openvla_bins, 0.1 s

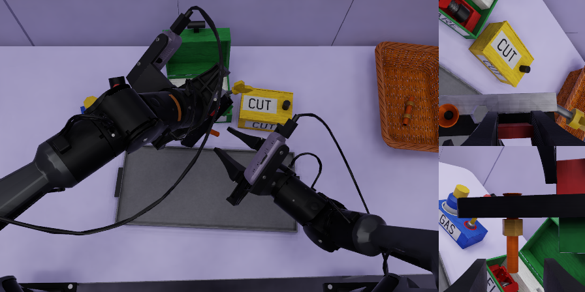R 15 -6 701, -72 -56 40, 54 -82 -18, 38. L -21 -66 647, 37 -11 92, 65 -68 -34, 22. Camera 855, 4 -39 -92

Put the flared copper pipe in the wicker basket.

128 128 128 128 128 128 101 128 128 128 128 128 128 0
